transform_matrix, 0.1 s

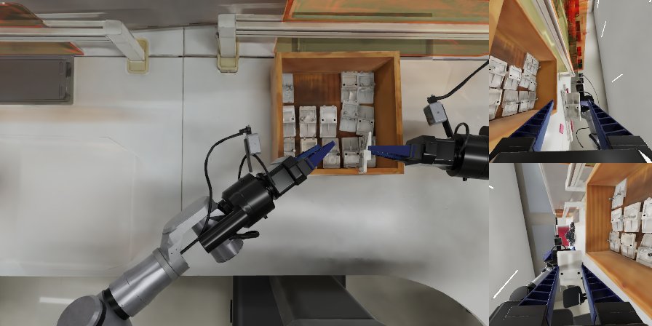R 369 -74 237, 16 98 -15, -1 -15 -99, 44. L 373 28 244, 62 -78 -11, -1 -15 99, 71. Camera 303 204 952, 5 -2 -100, 0 -100 2
right matrix: 0.986 -0.007 0.164 0.369 -0.164 -0.148 0.975 -0.074 0.017 -0.989 -0.147 0.237; gripper: 0.044
left matrix: 0.783 -0.011 0.621 0.373 0.613 -0.152 -0.775 0.028 0.103 0.988 -0.112 0.244; gripper: 0.071

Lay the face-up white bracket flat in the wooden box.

right matrix: 0.989 -0.001 0.148 0.375 -0.148 -0.081 0.986 -0.053 0.011 -0.997 -0.081 0.241; gripper: 0.028
left matrix: 0.775 0.002 0.632 0.367 0.629 -0.093 -0.772 0.029 0.057 0.996 -0.074 0.242; gripper: 0.072
